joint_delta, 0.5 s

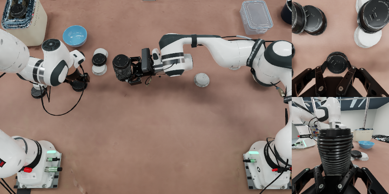R joints -6 95 79 -99 56 186 -151, 407 151 80, -2 97 -26, 100 1 -1, 84. L joints -35 12 11 -154 -8 165 -15, 376 386 11, 0 0 -100, 1 -100 0, 75. Camera -97 15 1034, 36 1 -93, 0 -100 -1

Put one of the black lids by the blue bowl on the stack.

R501499500502500500500489 L469376533503590377417460
